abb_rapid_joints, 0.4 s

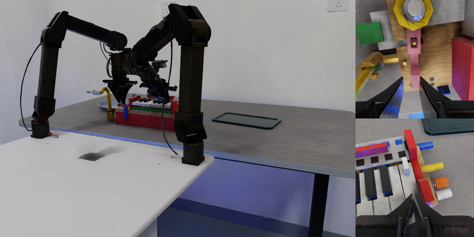R joints 63 87 61 -51 45 73, 249 -98 129, 68 -19 -71, -27 -96 0, 0. L joints -30 101 82 -70 1 -23, 279 135 102, -2 -3 -100, -14 -99 3, 19. Camera -817 -631 371, 88 40 -26, 41 -91 -1
T_ROB_R: MoveAbsJ [63.4,86.8,61.5,-51.3,45.2,72.5], vmax, fine, tool0;
T_ROB_R: g_MoveTo 0.0;
T_ROB_L: MoveAbsJ [-30.2,101.3,82.4,-69.6,1.0,-22.6], vmax, fine, tool0;
T_ROB_L: g_MoveTo 18.9;

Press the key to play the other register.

T_ROB_L: MoveAbsJ [-29.3,101.3,82.6,-69.7,-1.0,-21.7], vmax, fine, tool0;
T_ROB_L: g_MoveTo 18.2;
